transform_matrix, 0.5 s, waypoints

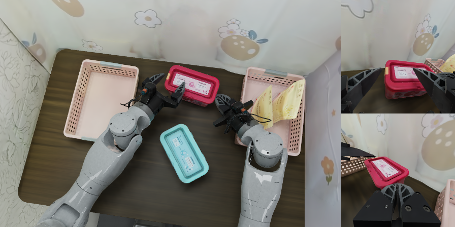R 521 -160 89, 69 60 -39, 66 -76 0, 0. L 545 7 118, 86 -40 -31, -33 -91 27, 78. Camera 202 -51 954, 26 5 -96, 19 -98 0
right matrix: 0.298 0.656 0.694 0.521 0.255 -0.755 0.604 -0.160 0.920 -0.004 -0.392 0.089; gripper: 0.000
left matrix: 0.385 -0.326 0.863 0.545 0.129 -0.907 -0.400 0.007 0.914 0.265 -0.307 0.118; gripper: 0.078

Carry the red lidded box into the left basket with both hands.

right matrix: 0.301 0.657 0.691 0.532 0.254 -0.754 0.606 -0.143 0.919 -0.007 -0.394 0.084
left matrix: 0.385 -0.321 0.865 0.545 0.127 -0.910 -0.394 -0.009 0.914 0.261 -0.310 0.112
